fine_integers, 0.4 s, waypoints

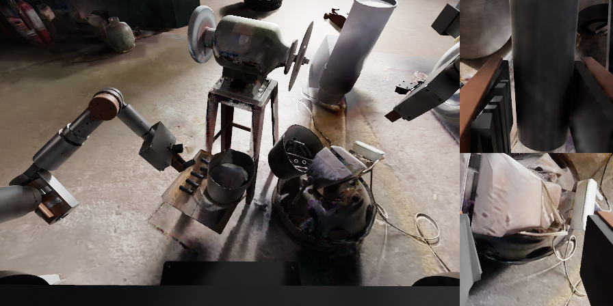R 558 -444 493, 31 0 -95, 61 -77 20, 39. L 522 170 282, -19 -50 -85, -96 -9 27, 21. Base. Camera 156 -2 856, 59 1 -81, 0 -100 -1
55789,-44370,49347,28190,10199,4451,3939,52242,17035,28233,19844,-16774,2501,2101,0,0,0

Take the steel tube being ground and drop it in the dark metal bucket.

55790,-44367,49347,28191,10200,4453,3817,50319,17211,33008,16126,-19705,3752,1565,0,0,1
